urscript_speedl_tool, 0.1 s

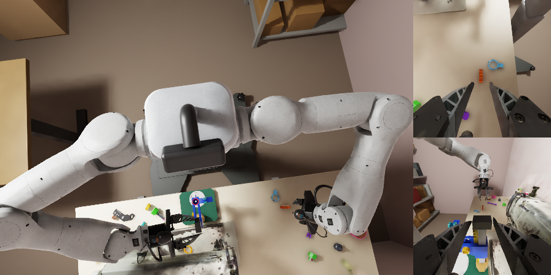R -30 851 -176, 95 28 14, 15 -3 -99, 49. L 345 968 -132, -22 98 -2, -5 1 100, 37. Camera 1047, 0 99 16, 100 0 0

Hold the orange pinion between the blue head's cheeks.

speedl(in_tool([0.004, -0.008, -0.082, 0.00, 0.00, 0.00]), a=5) # right
rq_move(101) # right
speedl(in_tool([0.000, 0.000, 0.000, 0.00, 0.00, 0.00]), a=5) # left
rq_move(138) # left
